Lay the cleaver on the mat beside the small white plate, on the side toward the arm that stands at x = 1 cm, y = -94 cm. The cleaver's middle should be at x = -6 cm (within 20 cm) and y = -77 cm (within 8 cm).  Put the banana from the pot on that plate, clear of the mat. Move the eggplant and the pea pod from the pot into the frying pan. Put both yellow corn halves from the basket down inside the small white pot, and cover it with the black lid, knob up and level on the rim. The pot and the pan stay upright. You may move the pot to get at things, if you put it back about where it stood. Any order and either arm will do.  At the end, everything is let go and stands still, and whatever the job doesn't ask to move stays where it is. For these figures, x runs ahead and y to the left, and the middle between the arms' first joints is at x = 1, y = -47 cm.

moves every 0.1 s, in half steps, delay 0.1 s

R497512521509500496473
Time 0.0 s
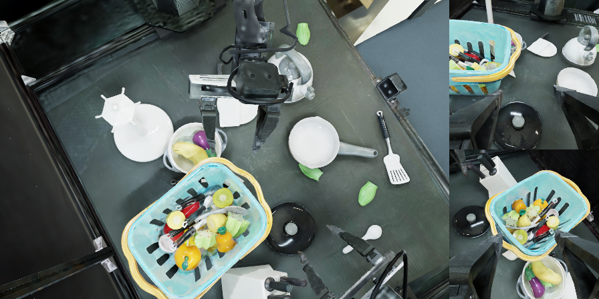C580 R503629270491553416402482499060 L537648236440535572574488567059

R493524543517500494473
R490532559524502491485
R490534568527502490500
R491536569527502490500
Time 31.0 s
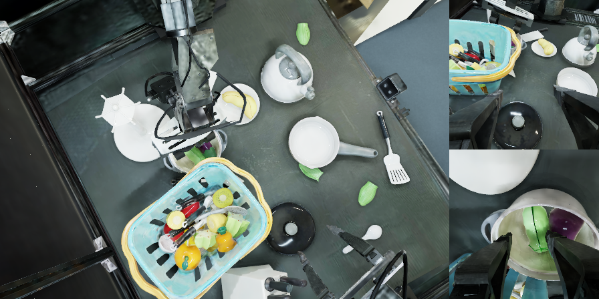C580 R478681279484597479581525554038 L537648236440535572574488567059

R505506487
R505506484498496499500
R507508481498494499500
R506506482
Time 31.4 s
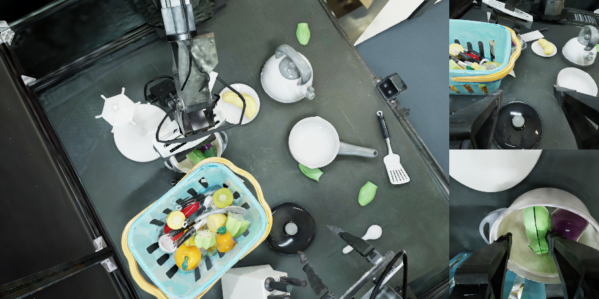C580 R479682278485597479579525556038 L537648236440535572574488567059

R503512488
R501516494501498498500
R500500500500500500500
R500500500
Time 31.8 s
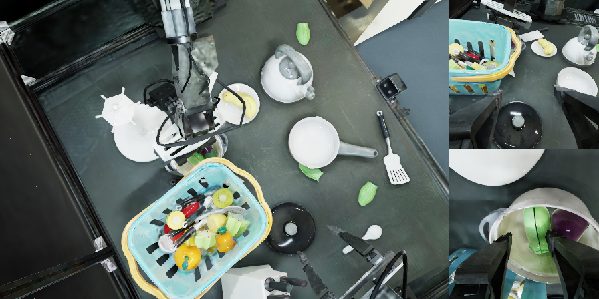C580 R479682276485596477578525557038 L537648236440535572574488567059

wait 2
R503504502507500492493
R505506508514500488493
R504510509524500479500
R507510509527502474500
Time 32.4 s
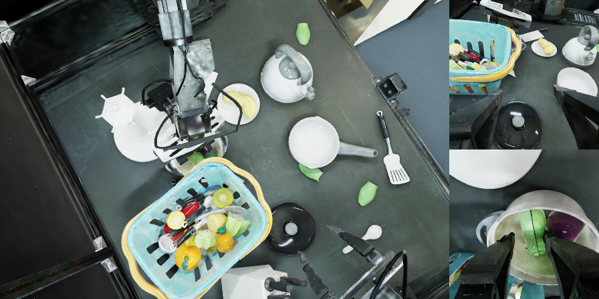C580 R479683278490598483578519559031 L537648236440535572574488567059

R509506505519502479500
R510506503517502482500
R512506503517502482500
R509504501513502487500
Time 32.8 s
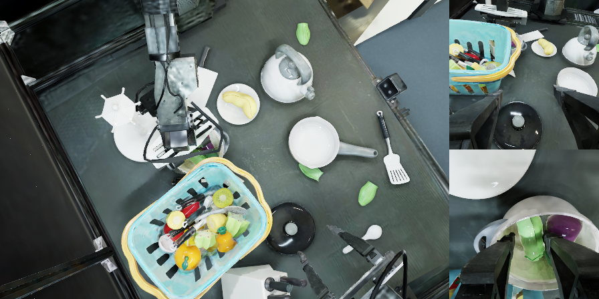C580 R479684279501600497580501561031 L537648236440535572574488567059

R505502499507502492500
R507502497
R505502496
R504502498
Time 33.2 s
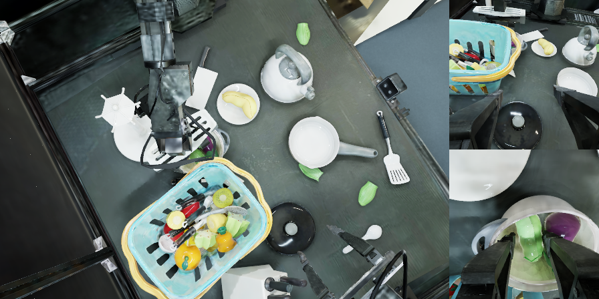C580 R480684280505600501580496560030 L537648236440535572574488567059

R504502498
R504502498
R504500498
hold
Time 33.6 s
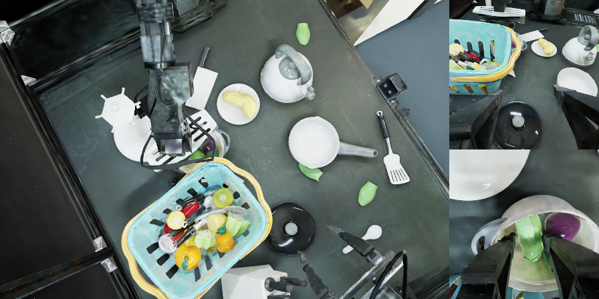C580 R480685279505600501580495560030 L537648236440535572574488567059

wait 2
R499498502493498503500
R498496499486498508500
R499500497480496514500
R499502495478496517500
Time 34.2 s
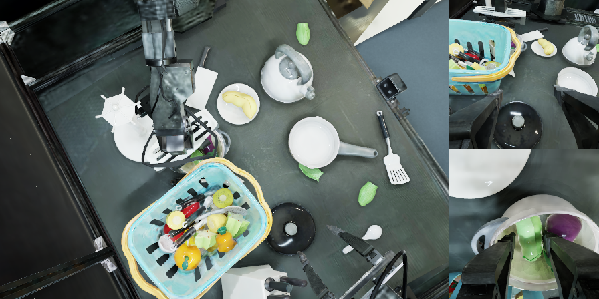C580 R480685279503600496580500560030 L537648236440535572574488567059

R500506493481496517500
R501508491485496514500
R503514495490496513500
R502514501496496507500
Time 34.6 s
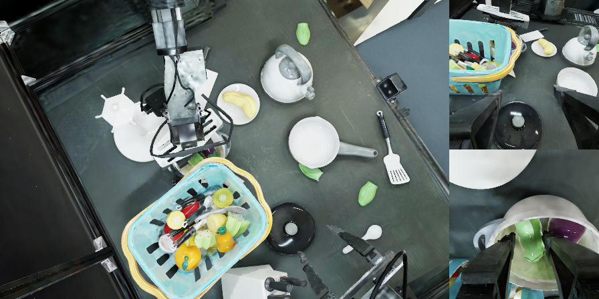C580 R480685277495599485579514560030 L537648236440535572574488567059

R500500500500500500500
R500500500500500500500
hold
hold
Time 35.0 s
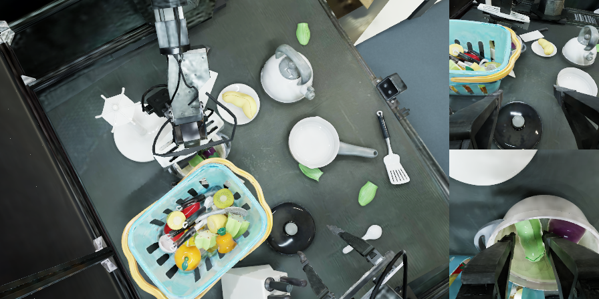C580 R480685276493598483578516560030 L537648236440535572574488567059

hold
R499506502503498499500
R498508503505496499500
R494512506508494498500
R494514510509494496500
